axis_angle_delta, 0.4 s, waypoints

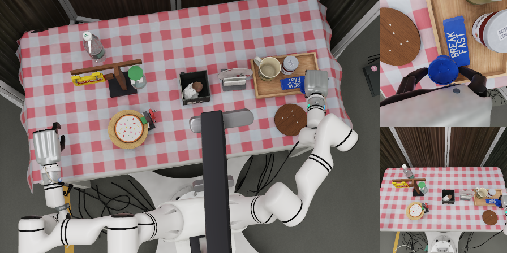R 420 -463 82, 1 0 -100, 98 -21 1, 51, tips 2 65 131, 4 135 138, -8 89 82, -26 88 79, -46 93 78. L 352 436 215, 52 -25 -81, 85 9 52, 24, tips -3 71 131, -1 119 138, 9 85 83, 27 86 78, 45 93 75. Camera 37 37 1814, 17 -2 -99, -14 -99 0

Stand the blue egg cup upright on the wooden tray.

right position: 9.0 -3.0 -0.5; rotation: 0.03 0.02 -1.00 16.4; gripper: 0.2; middle: 0.0 0.0 0.0; little: 0.0 0.0 0.0
left position: 0.0 0.0 0.0; rotation: 0.29 -0.95 -0.14 0.2; gripper: 3.0; thumb: 0.0 0.1 0.0; index: 0.0 -0.1 0.0; little: 0.0 0.0 0.0
